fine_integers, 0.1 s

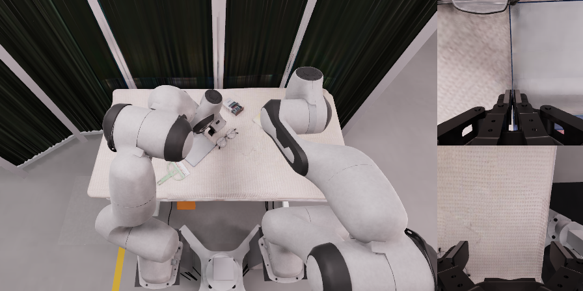R 323 -244 296, -4 0 -100, -100 0 4, 85. L 530 68 52, 16 18 -97, -72 70 1, 3. Camera -144 14 1122, 48 -2 -88, -4 -100 0
32346,-24440,29630,21952,-22044,-416,8492,53036,6850,5213,-11333,26866,1569,338

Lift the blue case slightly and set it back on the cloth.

32344,-24442,29628,21951,-22044,-417,8493,50167,5557,6658,-9857,26307,1793,0
